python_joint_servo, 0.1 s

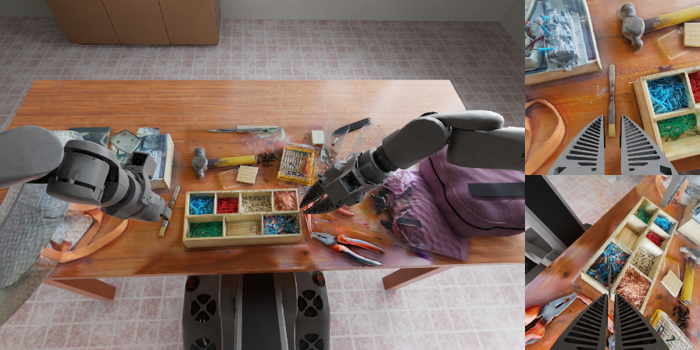R joints 12 -53 -130 -87 23 20 43, 492 -127 74, -1 50 -87, 81 51 28, 10. L joints -10 64 117 -108 -131 42 44, 486 252 57, 21 -3 -98, -18 -98 -1, 27. Camera 188 22 742, 52 -5 -85, -4 -100 3
right.servo_j([0.218, -0.924, -2.264, -1.522, 0.395, 0.355, 0.749])
right.gripper.move(0.010)
left.servo_j([-0.177, 1.118, 2.051, -1.890, -2.294, 0.727, 0.769])
left.gripper.move(0.027)

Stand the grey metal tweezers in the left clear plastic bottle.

right.servo_j([0.205, -0.913, -2.264, -1.509, 0.394, 0.360, 0.743])
right.gripper.move(0.012)
left.gripper.move(0.026)
